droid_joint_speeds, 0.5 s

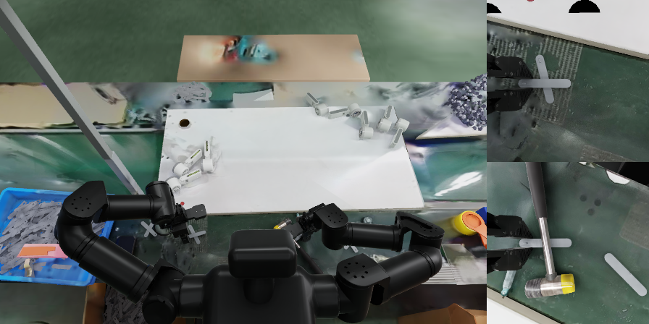R joints -60 -70 93 -144 17 53 71, 281 -210 -12, 0 1 -100, 90 43 0, 15. L joints 45 126 21 -134 76 50 -7, 281 273 -3, 0 0 -100, -96 -27 0, 15. Camera -98 33 1222, 52 0 -86, -2 -100 -1

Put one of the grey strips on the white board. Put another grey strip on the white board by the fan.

[-0.02, -0.26, -0.11, 0.22, -0.14, -0.49, -0.06, 0.98, -0.26, -0.04, -0.02, -0.10, 0.05, 0.11, -0.13, 0.98]
